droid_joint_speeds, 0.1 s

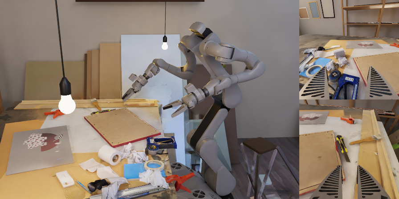R joints -79 -20 25 -144 48 -72 -22, 444 -373 86, 71 -10 -70, -11 -99 3, 45. L joints 127 -4 -9 -163 -4 17 -7, 339 259 207, 93 0 -37, -1 -100 -1, 119. Camera 982 1685 855, -32 -88 -34, -94 34 0

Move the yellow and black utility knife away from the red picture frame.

[0.06, -0.54, -0.03, 0.35, 0.61, 0.28, -0.15, 0.62, 0.00, 0.00, 0.00, 0.00, 0.00, 0.00, 0.00, 0.01]
